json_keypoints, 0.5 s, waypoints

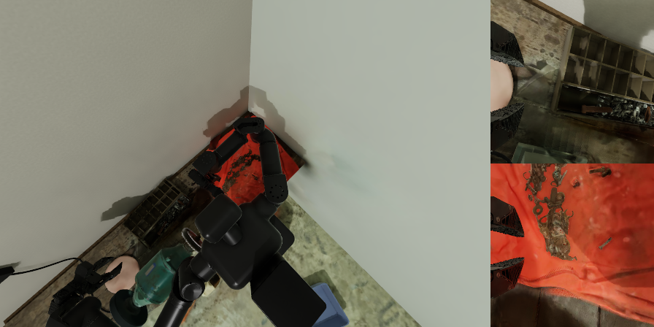R 271 -83 112, -7 -18 -98, -9 98 -18, 29. L 308 532 164, 14 -39 -91, -94 -35 0, 49. Camera 31 -76 1218, 18 -18 -97, -69 -72 1
{"right": {"points": [280.0, -61.5, 230.0, 273.3, -107.4, 116.6, 268.9, -59.4, 108.1]}, "left": {"points": [290.4, 578.7, 272.8, 275.3, 519.9, 163.6, 340.1, 543.9, 163.6]}}

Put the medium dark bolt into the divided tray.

{"right": {"points": [225.6, -247.9, 229.3, 202.4, -283.3, 114.3, 220.1, -237.1, 107.4]}, "left": {"points": [290.4, 578.8, 272.9, 274.8, 519.9, 163.7, 340.6, 544.2, 163.7]}}
